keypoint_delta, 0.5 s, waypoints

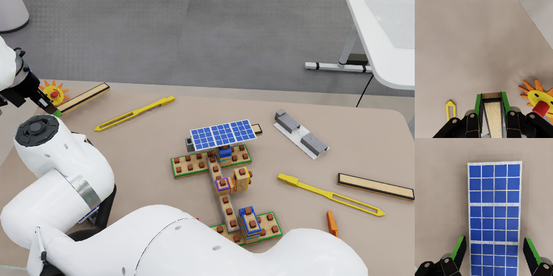R -321 713 377, -14 98 14, 68 -1 73, 88. L -465 674 661, 18 97 18, -72 0 70, 31. Camera 738, 0 77 64, 100 0 0

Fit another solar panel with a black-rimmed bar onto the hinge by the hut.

R500501500530499537464500466 L500500500522500478478500521
